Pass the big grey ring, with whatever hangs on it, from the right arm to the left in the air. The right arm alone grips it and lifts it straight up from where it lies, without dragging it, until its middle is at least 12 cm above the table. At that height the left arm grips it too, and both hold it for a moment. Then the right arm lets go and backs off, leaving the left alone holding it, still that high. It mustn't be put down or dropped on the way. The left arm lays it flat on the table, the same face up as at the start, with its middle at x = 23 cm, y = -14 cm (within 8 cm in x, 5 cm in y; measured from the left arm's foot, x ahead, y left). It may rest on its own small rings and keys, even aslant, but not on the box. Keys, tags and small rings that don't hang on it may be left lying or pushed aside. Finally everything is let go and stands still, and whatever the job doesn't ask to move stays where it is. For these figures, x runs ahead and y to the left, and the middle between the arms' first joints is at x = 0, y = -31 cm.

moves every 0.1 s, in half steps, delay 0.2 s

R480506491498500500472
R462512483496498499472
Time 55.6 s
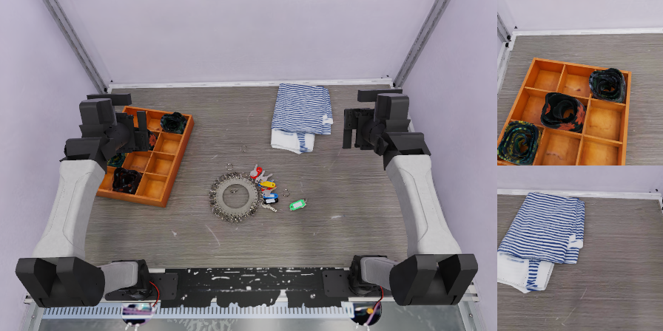C560 R572678375498567574600500503074 L418677375498566575600502502074

R438520471492498499484
R430530460488500500506
R428542450482504499500
R433554445477506498500
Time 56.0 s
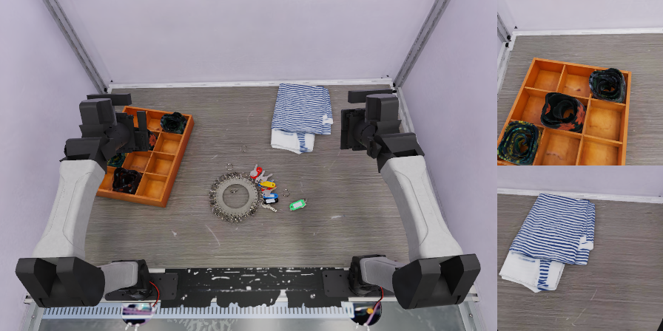C560 R564677374495566575600500507046 L418677375498566575600502502074

R436558443477508496500
R439560444477510496500
R441562446477510496500
R442562450477510494500
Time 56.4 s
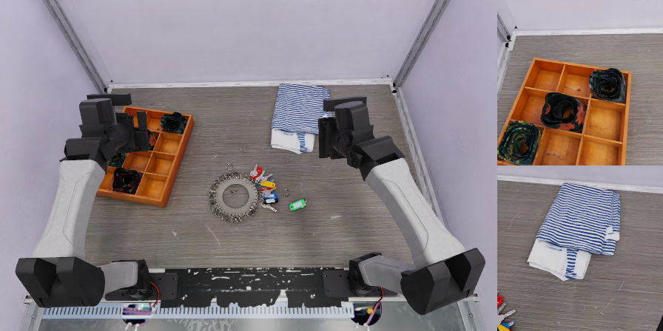C560 R550680369492569572599501511045 L418677375498566575600502502074

R442568452474510493500
R440568452474508493500
R440564452476508492500
R441556454480508493500
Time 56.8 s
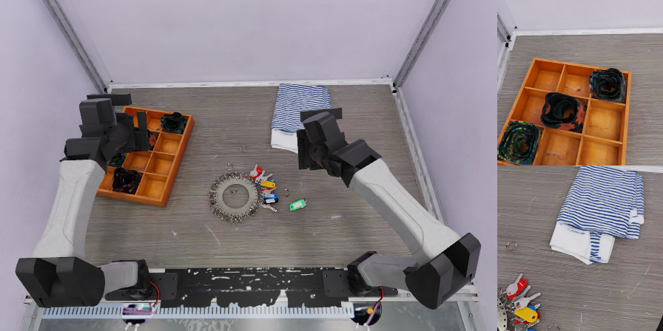C560 R537685362491574567599501512045 L418677375498566575600502502074

R439552456482508493500
R438550461484508493500
R437546465485508495500
R437550467487508494500
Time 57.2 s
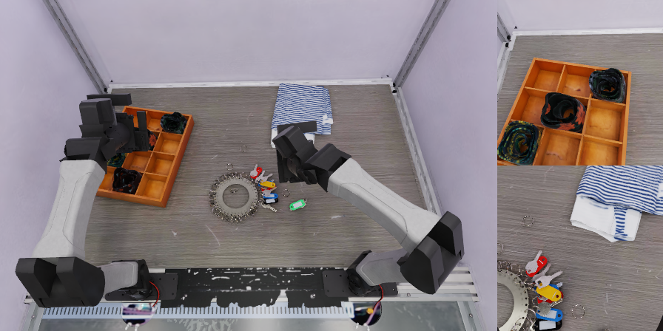C560 R525693355492580560599500513045 L418677375498566575600502502074

R439552469487508494500
R437554467487506494500
R440560471487506494500
R447558475487504494500
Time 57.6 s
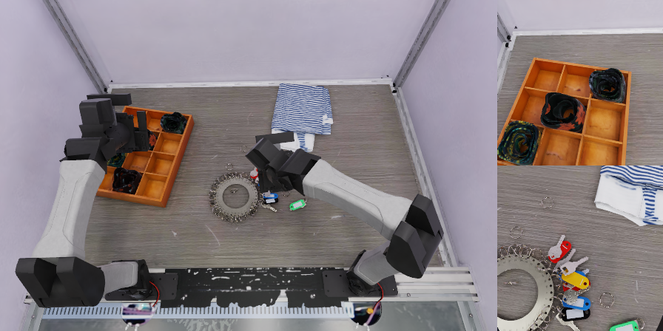C560 R513700350493583555599500513045 L418677375498566575600502502074

R456556482489504496500
R467542488491504498500
R472536493
R475534497
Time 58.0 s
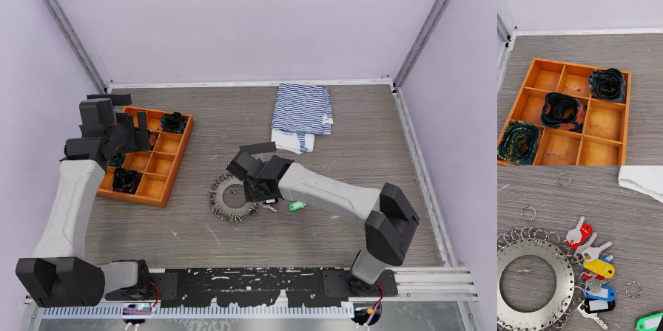C560 R505708347495587550599498513045 L418677375498566575600502502074

R475536498
R479536498
R485536495
R491532494
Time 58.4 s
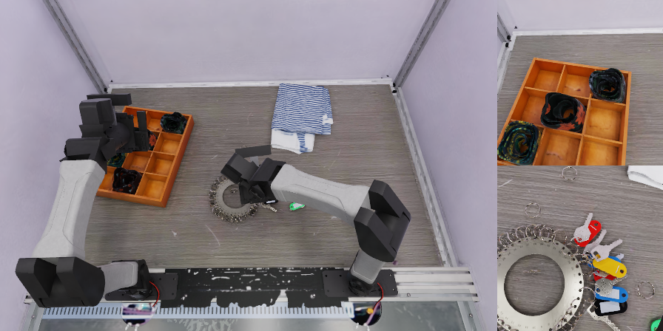C560 R502711347495587549599499512045 L418677375498566575600502502074

R495534493
R499538494
R501542494497502494500
R504542491497502492500
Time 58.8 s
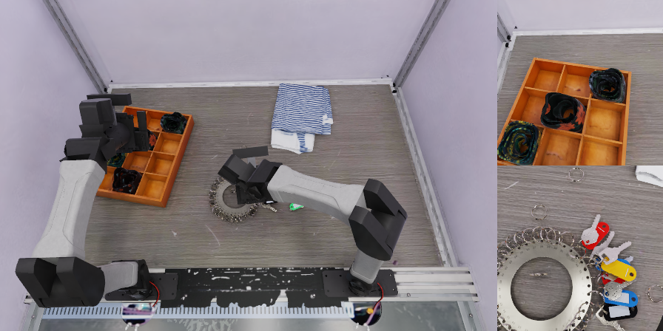C560 R499713347493586550599501512045 L418677375498566575600502502074

R508538490495500493500
R508532490497500492500
R510530490497500492500
R510528490497500492500
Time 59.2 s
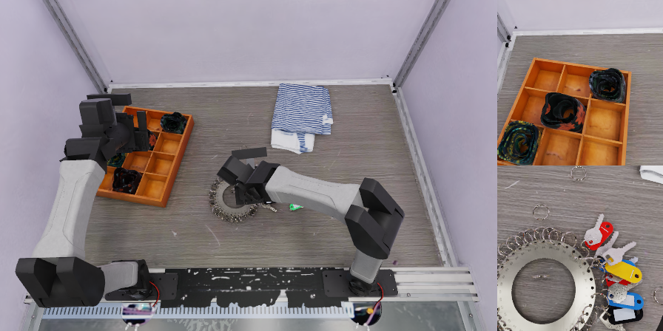C560 R498715348493586550599501512045 L418677375498566575600502502074

R512530490495500493500
R510526490497500492500
R507516495497500494500
R502504498
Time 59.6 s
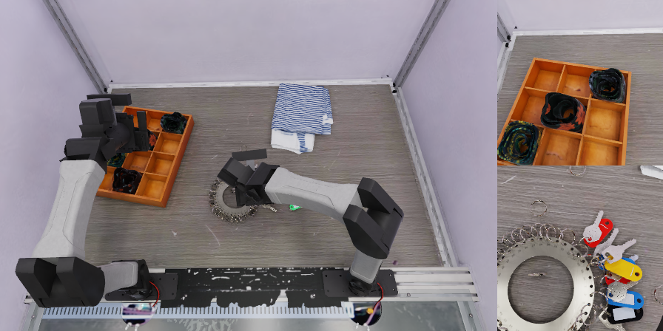C560 R499717347494587549599500512045 L418677375498566575600502502074

hold
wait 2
R501502516500498500495
R500506533500494500495
R498514553500490500500
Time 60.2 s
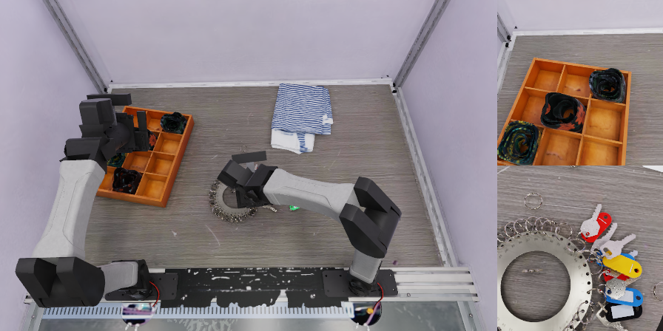C560 R500719346496587548599498512045 L418677375498566575600502502074

R497518570500486502500
R491510559501486504500
R485510552501484506500
R479512542503484508500
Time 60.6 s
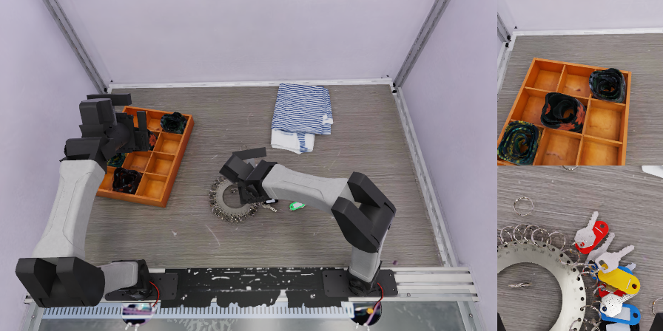C560 R502723352497588547599495514040 L418677375498566575600502502074

R479516542501484508500
R484512535501488508500
R489512528501492506500
R490512520501494506500
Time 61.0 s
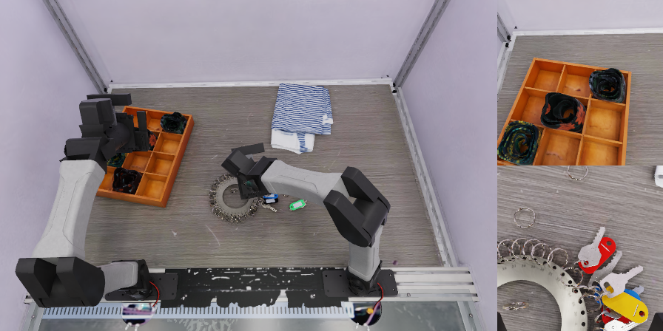C560 R501726357494588547598496519040 L418677375498566575600502502074

R490516514501494504500
R496518511501496504500
R500520510
R503522508
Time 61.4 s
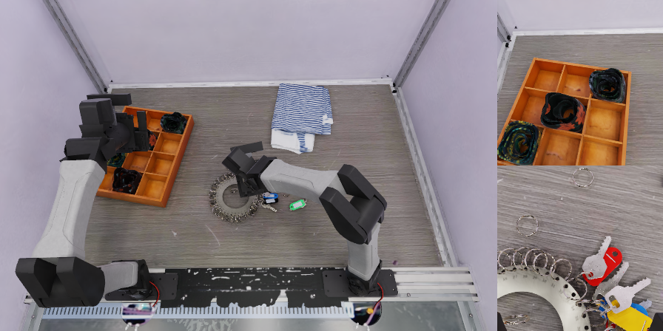C560 R499728360492587548598498521040 L418677375498566575600502502074

R503524508
R505520505
R505514505
R505510505
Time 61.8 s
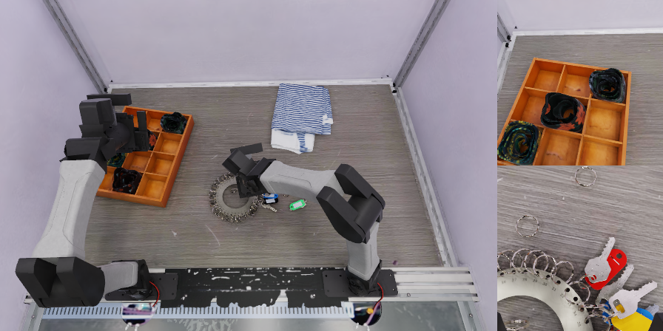C560 R499730360491587549598498521040 L418677375498566575600502502074

R505508505
R505508505
R505508503
R505506503
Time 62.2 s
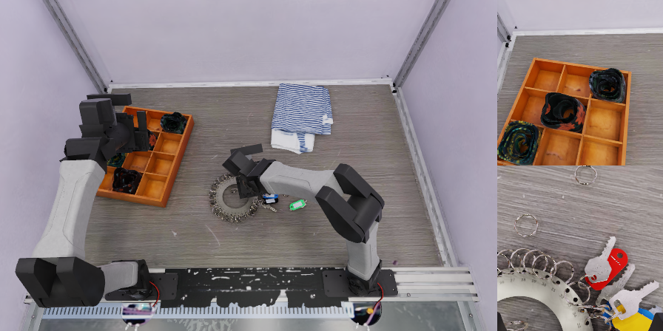C560 R499731360491587549598498521040 L418677375498566575600502502074

R504506499
R504504497
R504504497
R504504497
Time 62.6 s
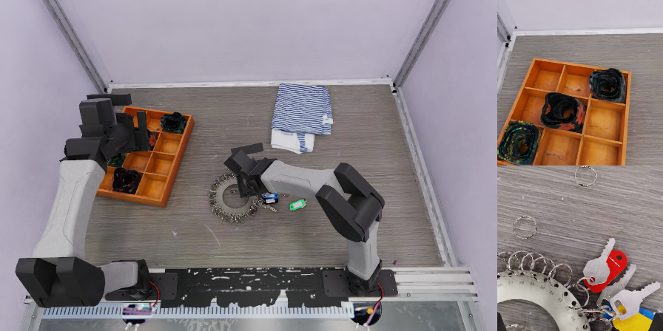C560 R499731361490587549598499522040 L418677375498566575600502502074

R504504497
R504504497
R504504497
R504504497
R504504497
R504504497
R504504497
R504504497
R504504497498500498460
R504502497498500498460
R502500498498500498473
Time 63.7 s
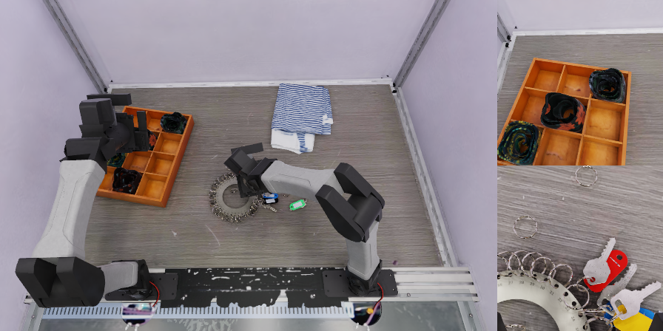C560 R499731361490587548597499522034 L418677375498566575600502502074

R502500498500500498474
R502500498500500498474
R502500498500500498474
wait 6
R502486500 L511500492500508500470
R502474500 L519502482502516500470
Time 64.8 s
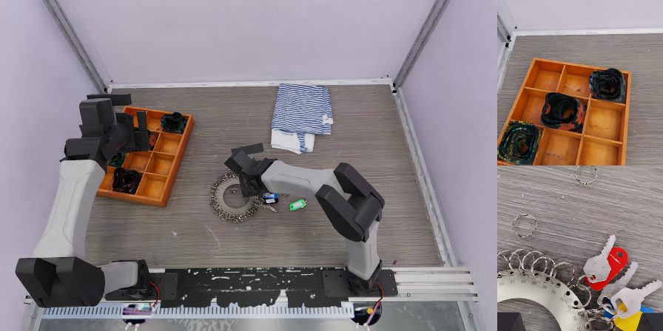C560 R499731361490587548597499522027 L418677375498566575600502502074

R502444500 L539502466504530499483
R498416502 L556508449504544499505
R493392505 L565516443502550500500
R484370513508500509490 L569520444500554500500
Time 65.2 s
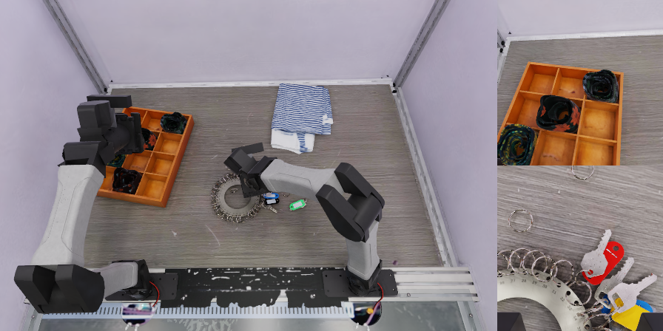C560 R501730359493589545597496522027 L420675373503563577600501495044

R479378518513500514490 L553524458498542500500
R477368520515500517490 L553528456496544499500
R479362518516500519490 L554530451496544499500
R477374519516500519490 L548528454494538499500
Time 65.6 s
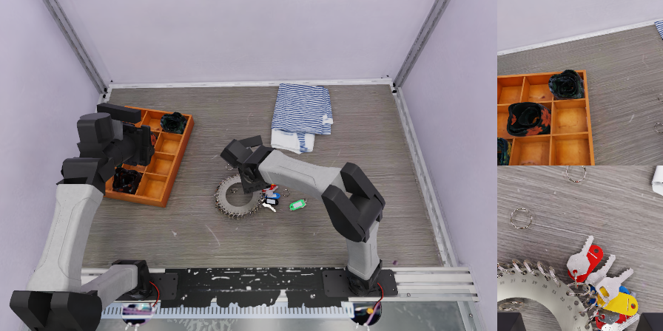C560 R502721358498591541597492523027 L429674366521559578596501473044

R475368521518500521490 L556528449494544499500
R479366518518500519490 L561528444494548499500
R479376518516500519490 L570534436494554499500
R479386518518500519490 L575536431494556499500
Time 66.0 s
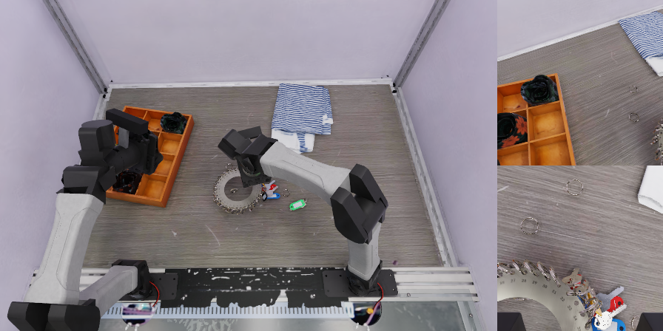C560 R502711358498591541597492523027 L436674361536557574590501456044

R483414515515500517490 L575536433494558499500
R484432513515500517490 L573536436493558497500
R483440515515500517490 L574536437493558497500
R477442519518500519490 L574534437493558497500
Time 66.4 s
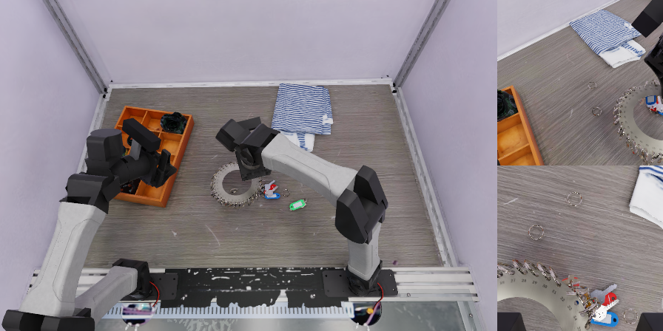C560 R501703359498591541597492523027 L447676353555555563575502434044

R475440521518500521490 L577534441495558497500
R474440523519500523490 L575532443495556497500
R474442523518500521490 L572536452493552497500
R477450520516500519490 L567536465493548497500
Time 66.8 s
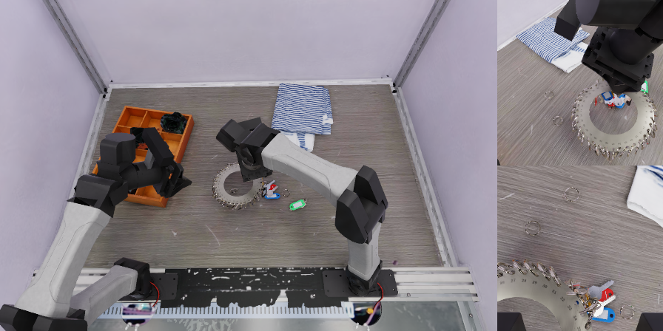C560 R502702358499591541597491523027 L459677346571553546553501415044

R483468515513500514490 L549534477494536499500
R491492508505500505490 L540530486496524499500
R498510502 L535526489498514498500
R502514500 L533524494498510500500
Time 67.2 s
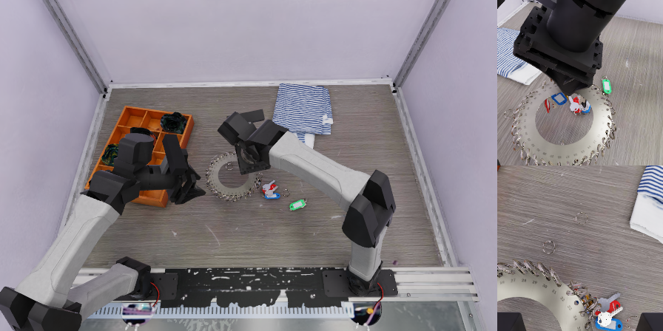C560 R499694361490587548598499522027 L468680341580552528534499406044

R502514498 L528526497496506501500
R502514500 L523526502494502501500
R502514498 L513528502494500503500
R502514498 L511530504492498503500
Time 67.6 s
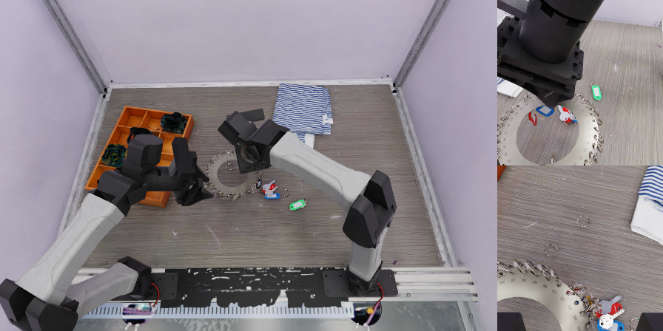C560 R499693361489587549598500522027 L473680339583550524527501404044

R502512498 L511530504493498505500
R504510497 L515532503493498505500
R504506499 L513530504493496505500
R504502497 L507528503492496503500
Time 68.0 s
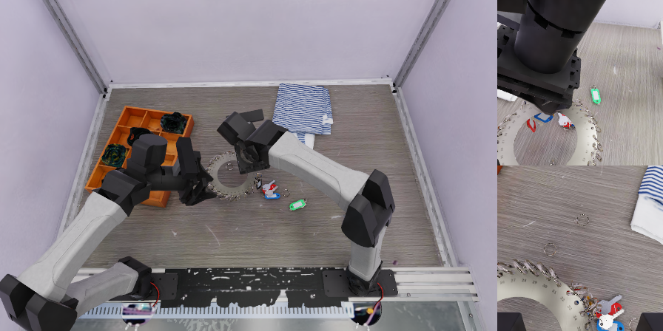C560 R499695361490587548598499522027 L476680340584550523526501403044

R504502497 L501528504492496503500
R504502497 L498528502493496505500
R504502497 L496530501493496505500
R504502497 L496528501493496505500
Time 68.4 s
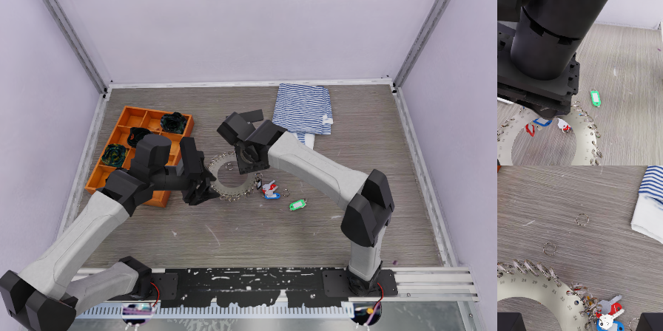C560 R499695361490587548598499522027 L477680340584550523526501403044

R502502498 L498526498493498505500
L500514498
L500506498
hold
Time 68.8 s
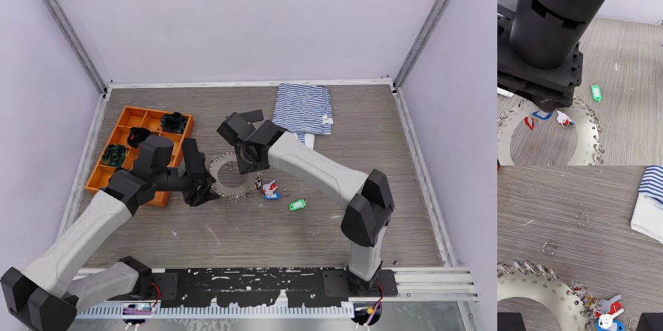C560 R499695361490587548598499522027 L477683340582552523528499404044

hold
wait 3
L514510499500500500512
L531522502500500500512
L546532506500500500506
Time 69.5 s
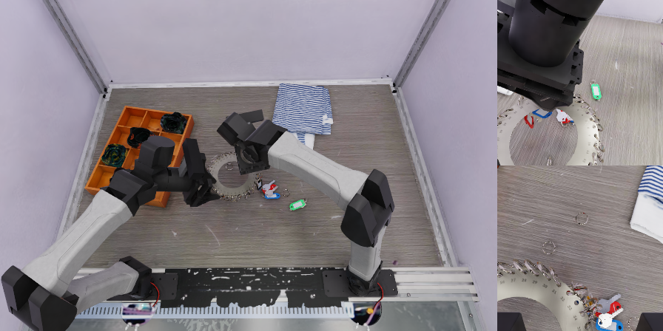C560 R499695361491587548598498522027 L477684340582553523528499404047

L550532515
L545526522504494497500
L535510522505494495500
L529504523507494495500
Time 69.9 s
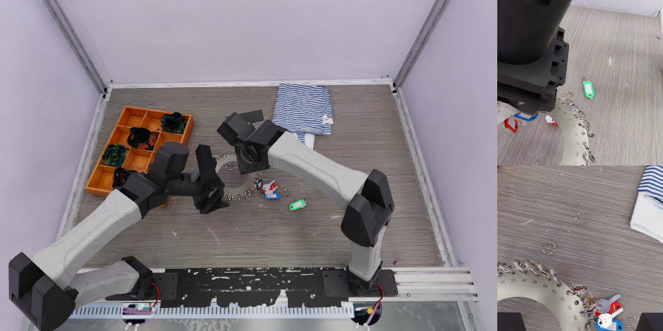C560 R499695361491587548598498522027 L483691338581555519525497403056

L526502522505496495500
L526506518503496495500
L523508514
L521508512
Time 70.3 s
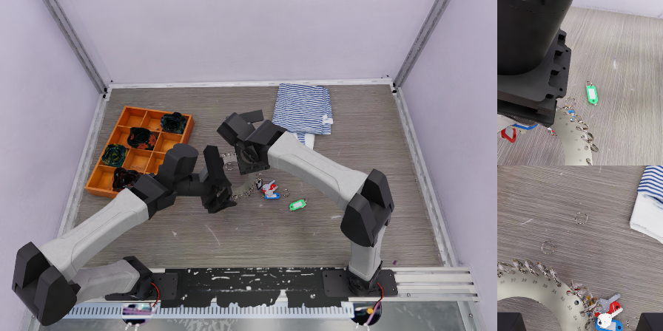C560 R499695361491588547598498522027 L487693340581554522527498404056

L516502511
L516504511
L516504509
L516506509
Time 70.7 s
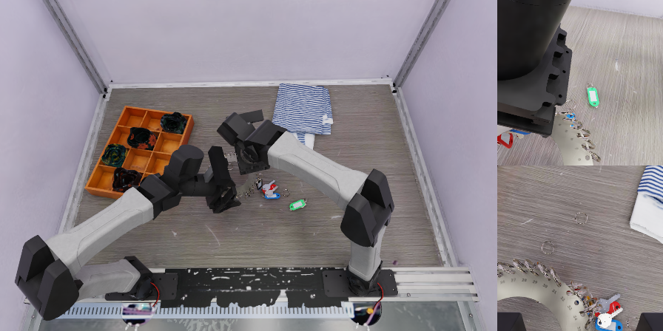C560 R499695361491588547598498522027 L489694341582554522528497404056

L512504508
L507500507
L505498507
L505498505
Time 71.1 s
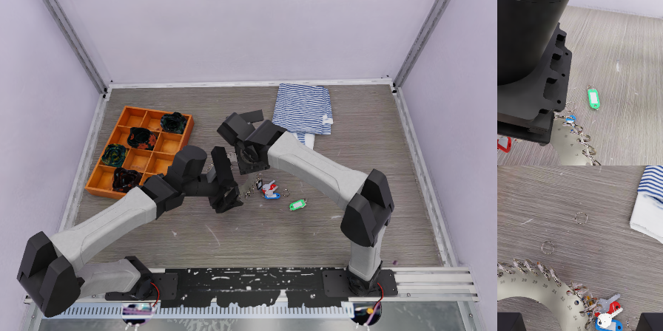C560 R499695361491588547598498522027 L491695342582553522528498404056

L503500504
hold
hold
L500500500500500500460
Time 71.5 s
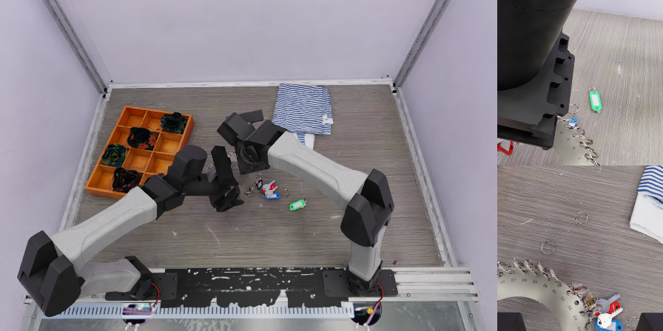C560 R499695361491588547598498522027 L491695342582552523528498404056

L500500500500500500460
L500500500500500500460
R499498504 L501500496500502500472
R499498504 L501500496500502500473
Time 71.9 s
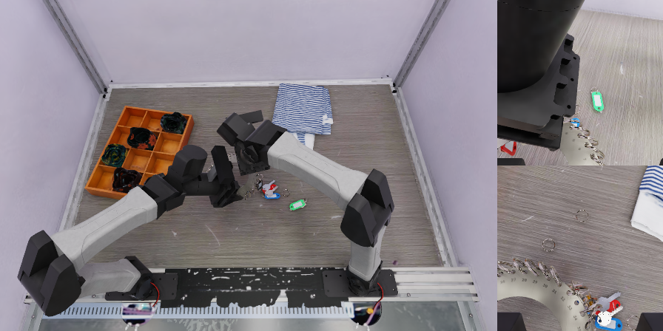C560 R499695360491588546597498523027 L491695343582552524529499404029

R499498504 L501500496500502500473
R499498504 L501500496
R499498504 L501500496
R499498504 L501500496
R499498504 L501500496
R499498504 L501500496
R499498504
R499498504
R499498504
R499498504
R499498504
R499498504
R499498504
R499498504
R499498504
R499496504
R499498504
R499498504
R499498504
R499496504
R499496504
R499498504
R499496504
R499498504
R499498504
R499498504
R499498504502500502519
R499498504502500502519
R499498504502500502518
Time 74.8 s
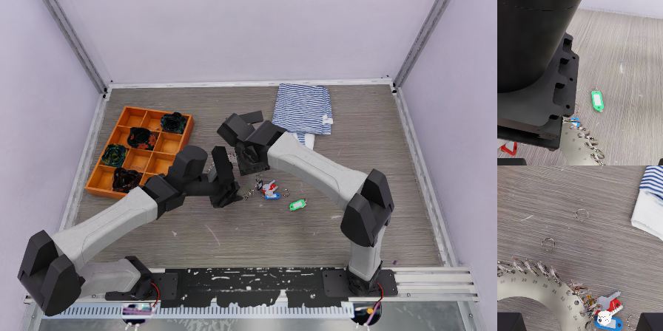C560 R499696360491588546597498523027 L491696343582553524529499404028

R508502486495494497500 L499492508
R517510470486490490500 L497486525508494497490
R520512466486490488500 L497484529509494496490
R518514466486490488500 L498484525509494496490
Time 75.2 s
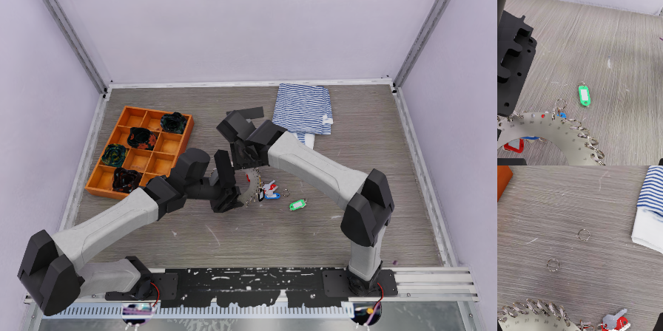C560 R496694365488584554598502518043 L492697339582555518525495403028

R517512468486490488500 L502486522509496496490
R516494479488492492500 L503486518509496496490
R515474491493496493500 L505488515508498499490
R538448505 L502490512506498499490
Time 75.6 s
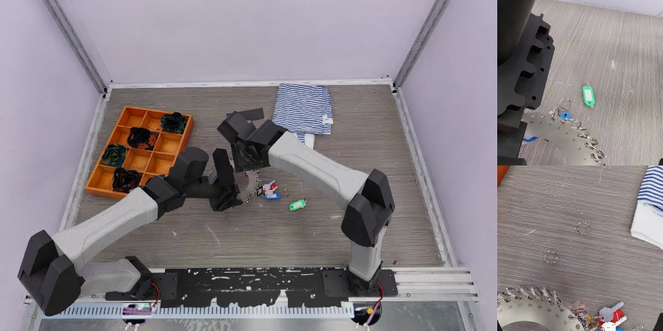C560 R498695363490586550598500521043 L491697340582554520527495404028

R561430519 L501492508
R586446515506500501500 L501494506
R596458504511500502500 L503494504
R584474493515496503500 L502494502
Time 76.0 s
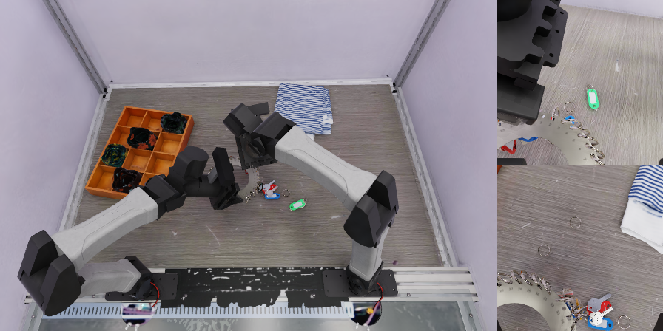C560 R504688363490587548598499522043 L491696341582553522528497404028

R546488498511496502500 L502494502
R530494507513496504500 L502496500
R523498512513498504500
R530502507511498502500
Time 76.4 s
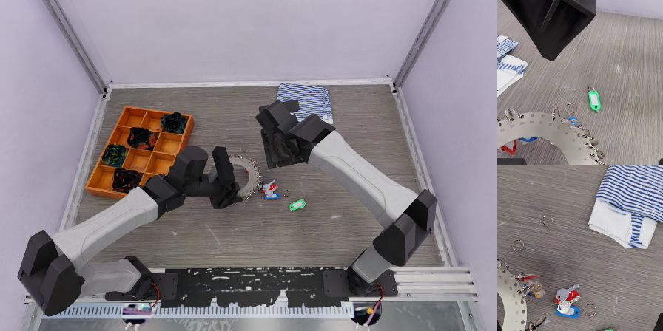C560 R519683360490585552598498522043 L492695342582553523528498404028

R528494507511500504500
R518490511511500506500
R512494510509500504500
R508496511509500502500
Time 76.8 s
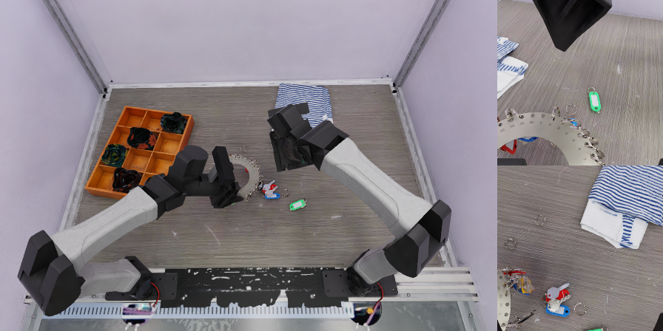C560 R525683359489583554597498522043 L492695342582553523528498404028

R506498511507500503500
R510500510507500503500
R512498510507502503500
R508498509507502503500
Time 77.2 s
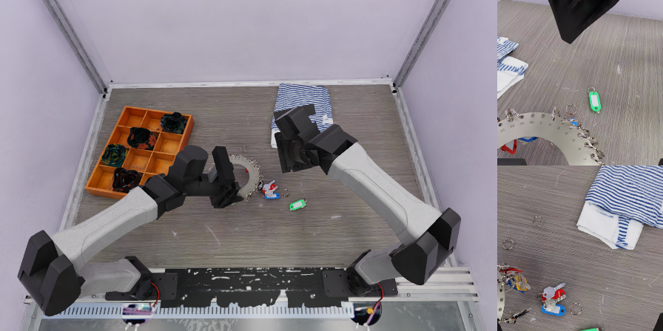C560 R527683358488582556597498523043 L492695342582553523528498404028

R500498510507500503500
R496498513
R495500515
R493500516
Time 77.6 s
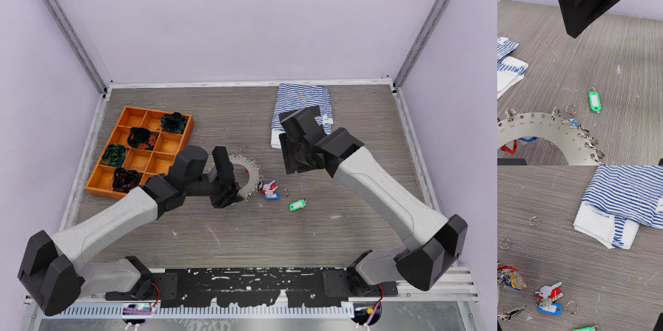C560 R529682357488581557597498523043 L492695342582553523528498404028

R495500515
R494502513
R498504509
R497506505
